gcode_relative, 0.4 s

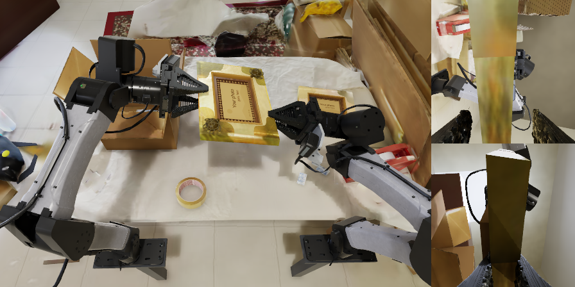R 206 -78 382, 2 98 20, 4 -20 98, 17. L 243 78 416, 5 -97 -22, 5 -22 97, 46. Camera -162 49 844, 55 0 -84, -2 -100 -1

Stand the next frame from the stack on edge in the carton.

T1 G91 G1 X0.0 Y0.0 Z0.0 A0.0 B0.0 C0.0 S0.0
T2 G91 G1 X0.0 Y0.0 Z0.0 A0.0 B0.0 C0.0 S41.4
